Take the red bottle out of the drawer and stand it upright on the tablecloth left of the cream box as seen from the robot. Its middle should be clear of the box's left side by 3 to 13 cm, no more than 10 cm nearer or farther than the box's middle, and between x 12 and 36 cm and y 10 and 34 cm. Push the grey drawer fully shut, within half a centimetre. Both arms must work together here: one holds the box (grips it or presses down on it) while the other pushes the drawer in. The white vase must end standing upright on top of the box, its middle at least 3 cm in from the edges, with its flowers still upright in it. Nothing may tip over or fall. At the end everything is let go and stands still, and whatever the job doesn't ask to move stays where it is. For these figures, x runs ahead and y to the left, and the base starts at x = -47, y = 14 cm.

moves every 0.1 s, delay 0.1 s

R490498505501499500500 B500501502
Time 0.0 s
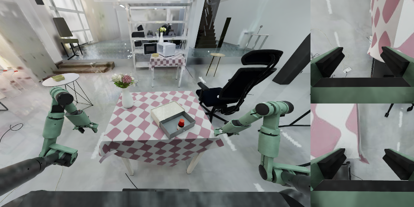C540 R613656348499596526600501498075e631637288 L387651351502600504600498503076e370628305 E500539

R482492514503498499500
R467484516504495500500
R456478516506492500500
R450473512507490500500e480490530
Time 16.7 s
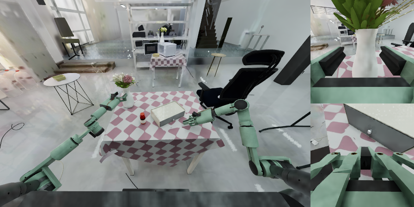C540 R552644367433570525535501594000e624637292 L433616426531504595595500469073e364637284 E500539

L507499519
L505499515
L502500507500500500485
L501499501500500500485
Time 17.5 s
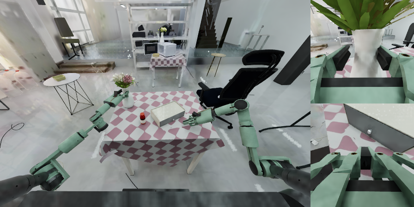C540 R552644367433570525535501594000e624637292 L435615432531504595595500469055e367635290 E500539

L500491500500500500460
L500481500
L500470500
L499460500
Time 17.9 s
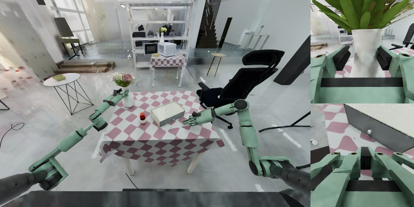C540 R552644367433570525535501594000e624637292 L435610432531505595595498469055e364632294 E500539

L499458500
L500460500
L500469500
L500478500
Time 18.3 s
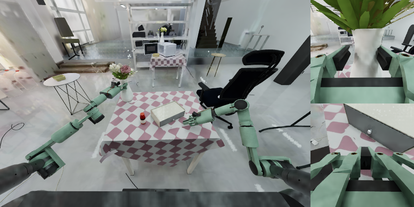C540 R552644367433570525535501594000e624637292 L435594432531505595595498469055e359625302 E500539

L500489500
L500496500
hold
hold
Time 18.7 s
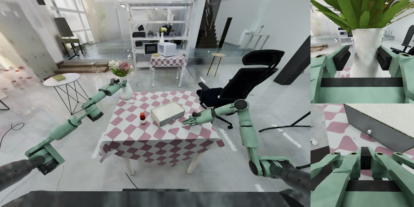C540 R552644367433570525535501594000e624637292 L435591432532505595595498468055e359623304 E500539

L508499497500501500490
L517500493500502500490
L529499488500503500490
L538500485500504500490
L544499483501505499490
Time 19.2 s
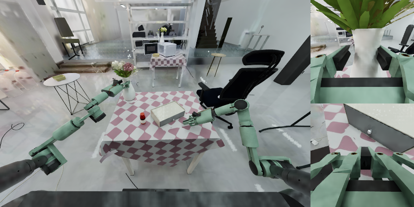C540 R552644367433570525535501594000e624637292 L446591427536505593593499464055e364624305 E500539

L548500481500505500490
L550500480500505500490
L549499481500505500490
L549500481500505500490
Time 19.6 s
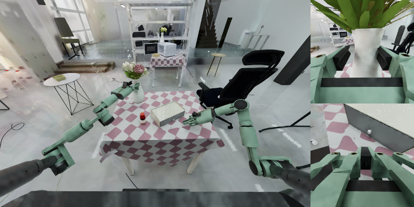C540 R552644367433570525535501594000e624637292 L467592419542505590591499458055e375627307 E500539

L550499480500505499490e533507501
L550499480500505500490
L550499480500506500490
L549499481500506500490
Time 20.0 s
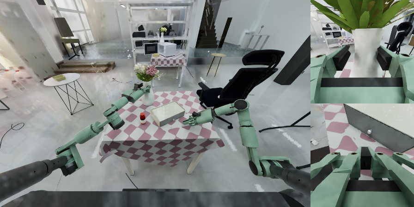C540 R552644367433570525535501594000e624637292 L489591410550505587587499450055e388629308 E500539

L549499481500505500490
L547499481501504499490e532502498
L545499482501504499490
L538500484500504500490
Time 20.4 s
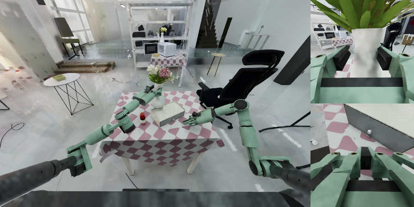C540 R552644367433570525535501594000e624637292 L509592403555504583583500445055e400629309 E500539

L533499486500504500490
L525501490
L519504492500502500490
L511507495e498496506
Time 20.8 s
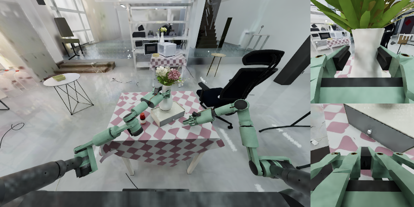C540 R552644367433570525535501594000e624637292 L520593398559504581581500441055e407629309 E500539

L505509498e493496506
L501510500
L500511500
L500511500
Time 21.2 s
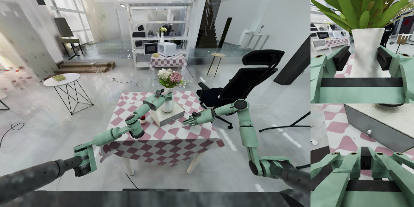C540 R552644367433570525535501594000e624637292 L522597397559504580581500441055e406629309 E500539

L500510500e494499502
L500505500e494497504
hold
hold
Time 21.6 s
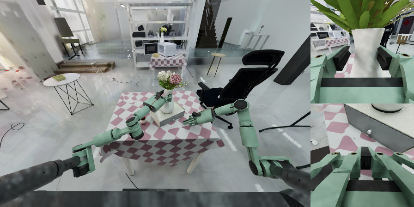C540 R552644367433570525535501594000e624637292 L522598397559504580580499441055e405629309 E500539

hold
L500501500500500500521
L500500500500500500521
L500500500500500500519
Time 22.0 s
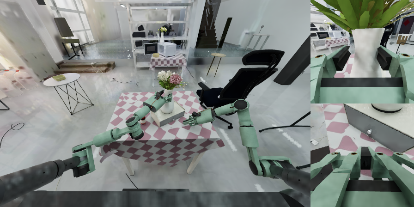C540 R552644367433570525535501594000e624637292 L522598397559504580580499441066e404629309 E500539

L500501500500500500508
Le495495506
Le495494508
L494499492
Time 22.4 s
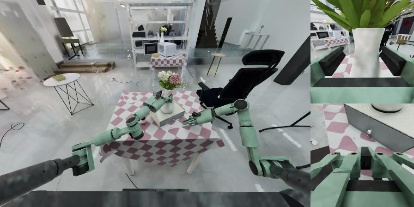C540 R552644367433570525535501594000e624637292 L522599397559504580580499441074e403628309 E500539

L488500483
L481500474
L476501468
L473501464
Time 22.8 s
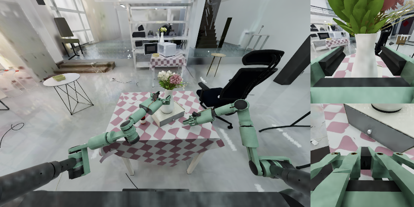C540 R552644367433570525535501594000e624637292 L515596387560503580580499440074e397631306 E500539

L471501461
L478502470
L486502479
L493502489
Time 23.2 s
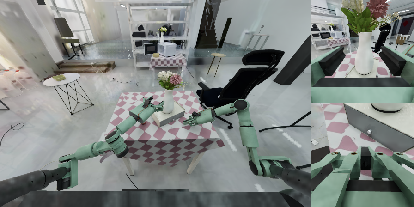C540 R552644367433570525535501594000e624637292 L504597374559503581581499441074e391635299 E500539

L499502497
L501502499
hold
hold
hold
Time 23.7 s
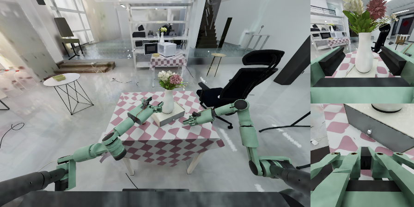C540 R552644367433570525535501594000e624637292 L504596373559503580580500440074e389636298 E500539

hold
hold
hold
hold
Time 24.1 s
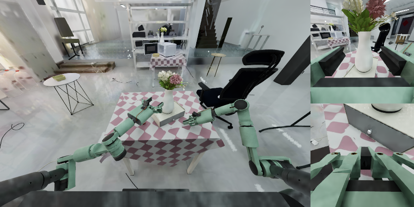C540 R552644367433570525535501594000e624637292 L504597373560503580580499440074e389636298 E500539

hold
hold
hold
hold
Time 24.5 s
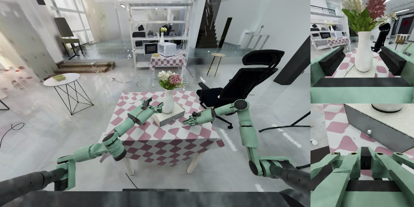C540 R552644367433570525535501594000e624637292 L504597373560503580580499440074e389636298 E500539

hold
hold
hold
hold
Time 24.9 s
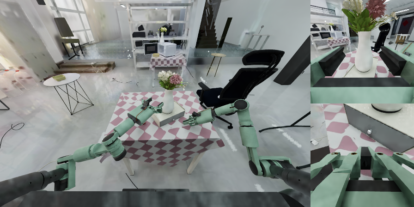C540 R552644367433570525535501594000e624637292 L504597373560503580580499440074e389636298 E500539

hold
hold
hold
hold
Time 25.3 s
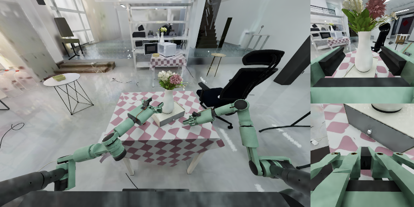C540 R552644367433570525535501594000e624637292 L504597373560503580580499440074e389636298 E500539

done
